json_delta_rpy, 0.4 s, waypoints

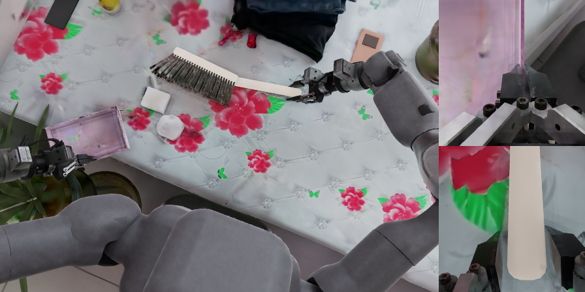R 528 -38 10, -20 61 -76, 96 30 -1, 38. L 112 409 92, 41 -49 -77, -77 -64 -1, 3. Camera 114 32 1093, 16 7 -98, 38 -93 0

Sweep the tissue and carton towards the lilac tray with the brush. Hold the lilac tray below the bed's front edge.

{"right": {"position": {"x": -13.2, "y": 50.5, "z": 0.2}, "rotation": {"roll": 0.0, "pitch": -0.3, "yaw": -1.0}, "grip": 0.00}, "left": {"position": {"x": -45.5, "y": -38.8, "z": 0.2}, "rotation": {"roll": -0.2, "pitch": 0.1, "yaw": -15.3}, "grip": 0.00}}
